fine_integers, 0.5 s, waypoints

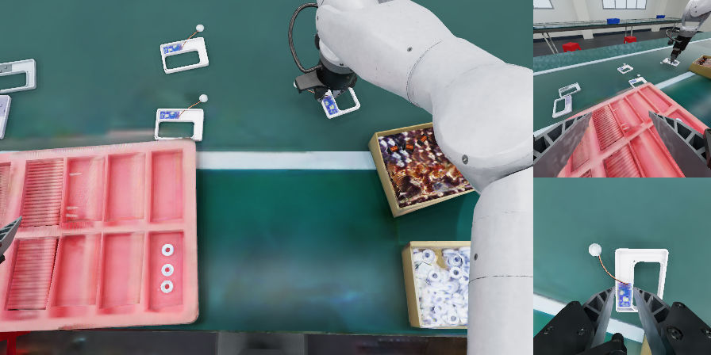R 535 -130 49, 1 0 -100, 36 -93 0, 24. L 262 386 196, 75 -35 -56, -41 -91 1, 83. Camera 119 -15 831, 30 0 -95, 1 -100 0
53499,-12979,4908,30866,5707,117,2429,26233,38576,19590,25508,-5494,13498,8260

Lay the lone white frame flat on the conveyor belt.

53328,-12802,1409,30879,5597,44,3796,26233,38576,19590,25508,-5494,13498,8260
